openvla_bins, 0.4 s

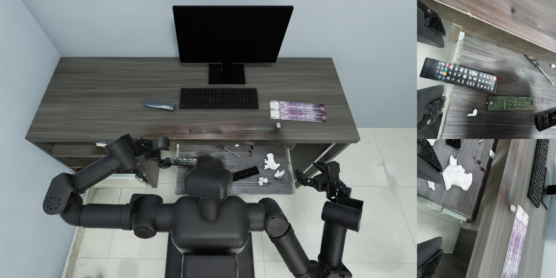R 459 127 1108, -27 -42 87, 94 -33 13, 82. L -200 89 1181, 45 22 86, 22 91 -35, 61. Camera 1159, 0 -48 -88

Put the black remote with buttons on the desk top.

128 128 128 128 128 128 255 146 137 132 107 140 173 192
